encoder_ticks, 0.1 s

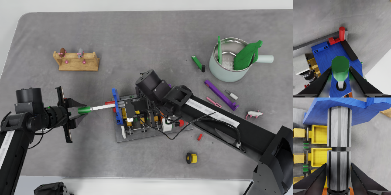R joints 48 103 82 -34 -2 -58, 317 50 139, 36 41 -84, 87 17 46, 30. L joints 8 65 45 -39 37 -93, 278 238 144, 46 -51 -73, 88 17 44, 20. Camera -1 2 866, 41 4 -91, 2 -100 -3
2595,3214,2983,1662,2029,1389,30,2144,2793,2556,1607,2466,985,20

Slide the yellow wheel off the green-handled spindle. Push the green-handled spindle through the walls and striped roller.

2595,3214,2983,1662,2030,1390,0,2122,2791,2551,1623,2449,959,0
